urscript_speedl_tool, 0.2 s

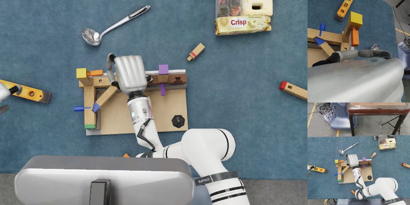R -134 935 244, -69 68 25, -4 -38 92, 0, tips 6 102 106, -9 108 141, -17 78 93, -35 75 87, -51 83 81. L -408 922 150, 28 96 -1, 65 -18 74, 41, tips 0 87 125, 19 123 151, 18 81 75, 34 84 74, 51 87 68. Camera 1136, 0 99 15, 100 0 0

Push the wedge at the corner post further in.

speedl(in_tool([-0.016, -0.009, 0.008, -0.13, 0.18, -0.16]), a=5) # right
rq_move(255) # right
set_thumb([0.000, 0.000, 0.000]) # right
set_index([0.000, 0.000, 0.000]) # right
set_middle([0.000, 0.000, 0.000]) # right
set_ring([0.000, 0.000, 0.000]) # right
set_little([0.000, 0.000, 0.000]) # right
speedl(in_tool([0.000, 0.000, 0.000, 0.00, 0.00, 0.00]), a=5) # left
rq_move(148) # left
set_thumb([0.000, 0.000, 0.000]) # left
set_index([0.000, 0.000, 0.000]) # left
set_middle([0.000, 0.000, 0.000]) # left
set_ring([0.000, 0.000, 0.000]) # left
set_little([0.000, 0.000, 0.000]) # left
